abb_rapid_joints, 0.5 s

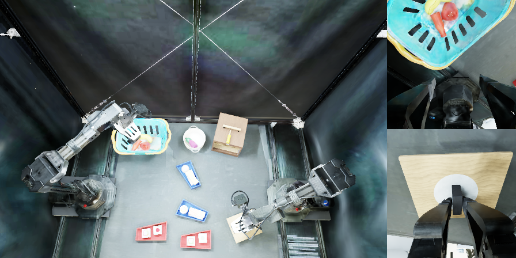R joints 25 -8 45 3 52 93, -126 -245 57, -3 -3 -100, 36 -93 1, 12. L joints 47 -11 9 0 94 -3, 209 284 254, -2 2 -100, -66 -75 0, 62. Camera -222 7 1252, 43 -1 -90, 1 -100 2
T_ROB_R: MoveAbsJ [25.3,-7.7,45.3,3.1,52.1,93.2], vmax, fine, tool0;
T_ROB_R: g_MoveTo 11.7;
T_ROB_L: MoveAbsJ [47.4,-11.4,8.7,0.4,93.9,-2.6], vmax, fine, tool0;
T_ROB_L: g_MoveTo 61.8;

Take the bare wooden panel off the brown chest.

T_ROB_R: MoveAbsJ [25.7,-4.2,47.7,6.5,45.4,90.1], vmax, fine, tool0;
T_ROB_R: g_MoveTo 0.0;
T_ROB_L: g_MoveTo 61.7;
